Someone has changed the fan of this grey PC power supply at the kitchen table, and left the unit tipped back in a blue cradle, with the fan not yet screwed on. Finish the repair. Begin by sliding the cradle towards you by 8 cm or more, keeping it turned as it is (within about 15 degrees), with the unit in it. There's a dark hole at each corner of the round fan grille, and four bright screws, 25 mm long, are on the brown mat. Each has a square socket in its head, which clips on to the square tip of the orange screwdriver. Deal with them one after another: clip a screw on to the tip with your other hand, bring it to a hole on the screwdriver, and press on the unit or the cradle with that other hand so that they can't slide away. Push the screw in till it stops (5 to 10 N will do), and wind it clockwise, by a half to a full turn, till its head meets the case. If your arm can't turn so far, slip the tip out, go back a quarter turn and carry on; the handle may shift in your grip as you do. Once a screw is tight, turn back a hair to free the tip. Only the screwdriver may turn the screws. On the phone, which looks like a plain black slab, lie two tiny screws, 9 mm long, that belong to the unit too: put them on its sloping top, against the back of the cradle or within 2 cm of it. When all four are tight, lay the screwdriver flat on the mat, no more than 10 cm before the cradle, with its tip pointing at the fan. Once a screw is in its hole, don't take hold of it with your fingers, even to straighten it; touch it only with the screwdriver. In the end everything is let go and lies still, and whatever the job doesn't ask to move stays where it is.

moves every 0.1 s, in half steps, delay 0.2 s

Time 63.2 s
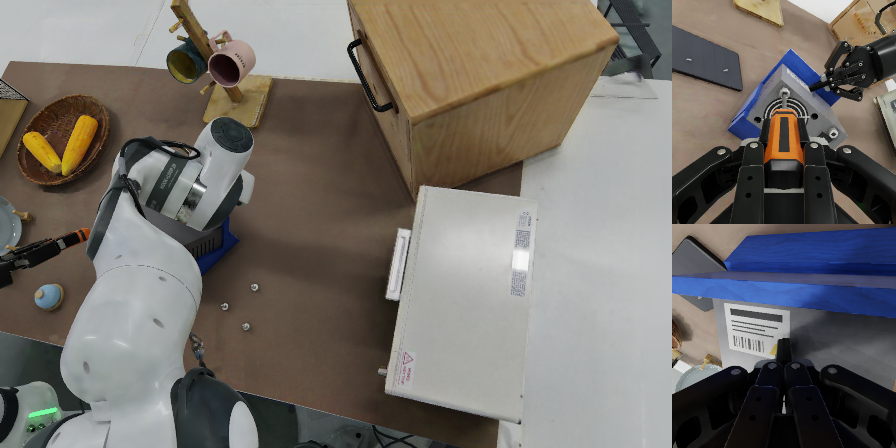C567 R377705349436577500544536418000e433606240 L334680330562553558577444468025e214609237

R489516489 L503504503e515492500
R489516489 L505504502
R489516489 L505504502
R489516489 L505504502
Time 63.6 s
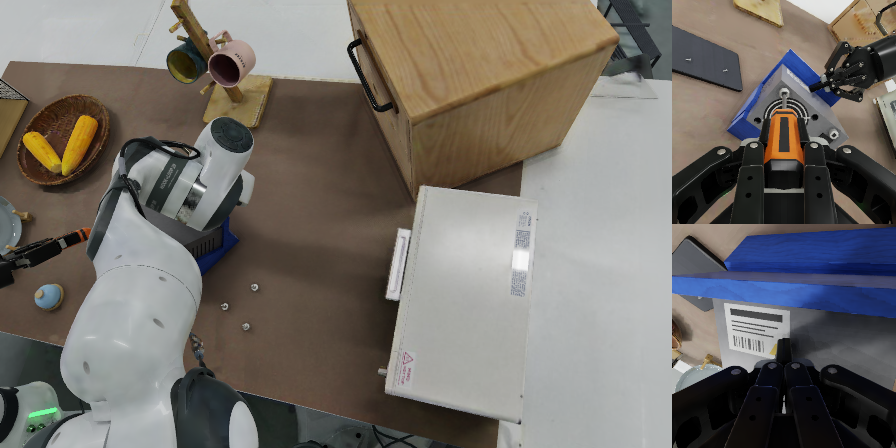C567 R377705349436577500544536418000e433606240 L334680330563552558576444468025e214609237

R489516489 L505504502
R489516489 L505504502
R489516489 L505504502
R489516489 L505504502
